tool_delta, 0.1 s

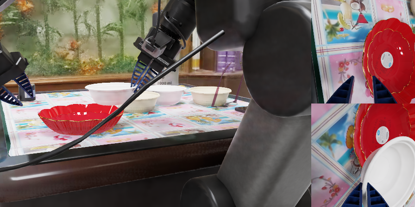R -49 120 889, -54 84 4, -82 -54 20, 6. L -293 134 787, 33 71 63, 81 -55 20, 25. Camera 222, 0 18 98, 100 0 0

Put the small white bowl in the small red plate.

R534532522501506490494 L500500500500500500501
